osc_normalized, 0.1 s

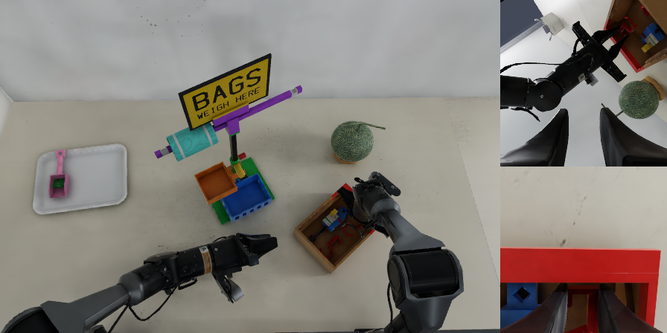R 312 -317 52, 6 -19 -98, -76 -65 8, 23. L 207 -51 227, 30 -92 -27, 43 38 -82, 24. Camera -2 -7 1046, 43 -1 -90, -2 -100 0

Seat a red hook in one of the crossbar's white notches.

[0.001, -0.001, 0.058, 0.000, 0.000, 0.000, 1.00, 0.000, 0.000, 0.000, 0.000, 0.000, 0.000, 0.55]
